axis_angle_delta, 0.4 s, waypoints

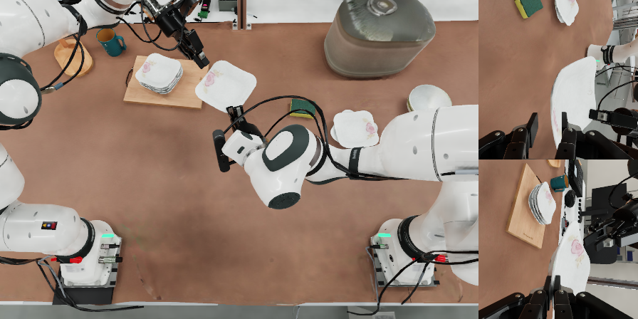R 338 39 308, 85 35 -39, 39 8 92, 7. L 497 126 326, -55 -60 -59, -40 -43 81, 32. Camera -92 7 1032, 36 1 -93, 0 -100 -1

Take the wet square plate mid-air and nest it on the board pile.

right position: -0.1 -0.2 0.1; rotation: -0.34 -0.04 -0.94 0.1; gripper: 0.0
left position: -3.4 -3.4 -3.2; rotation: -0.50 -0.78 0.38 3.2; gripper: 3.2
